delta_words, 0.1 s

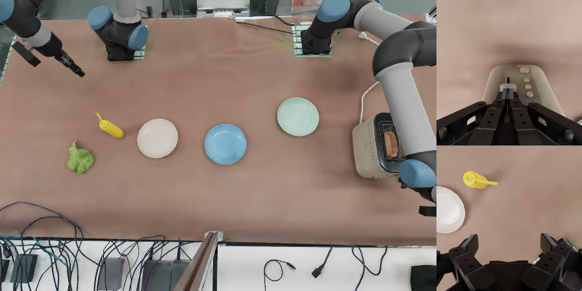R -569 701 487, 2 100 -1, -75 2 66, 85. L 681 887 80, 1 94 35, -100 -1 5, 1. Camera 1046, -4 97 25, 100 4 0

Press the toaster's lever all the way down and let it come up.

R right 0 L down 17 near 1 tipaway 1 tipright 1 close 1
